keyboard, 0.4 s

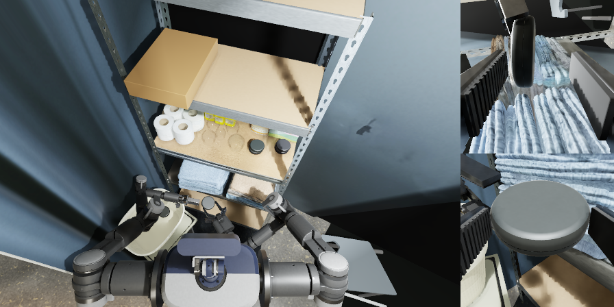R -80 1401 540, -53 18 83, 85 4 53, 71. L -152 1408 561, 98 16 -13, -14 98 15, 49. Camera 1136, 2 84 54, 100 -3 0

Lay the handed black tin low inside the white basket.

R> a4 s2 x7 L> d10 s2 x6
